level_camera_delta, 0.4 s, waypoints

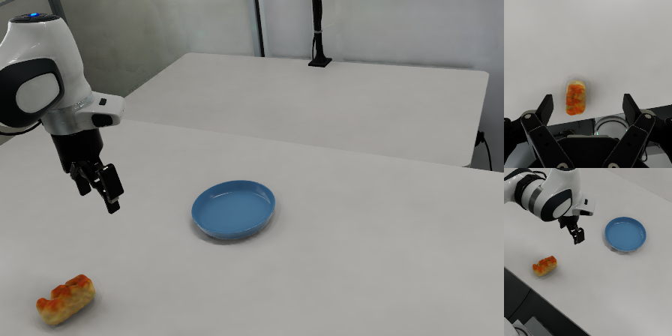R -346 521 717, -3 100 3, 75 4 -66, 88. Camera 731, -7 55 83, 99 12 0

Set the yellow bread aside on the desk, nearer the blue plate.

R391611443497506497500
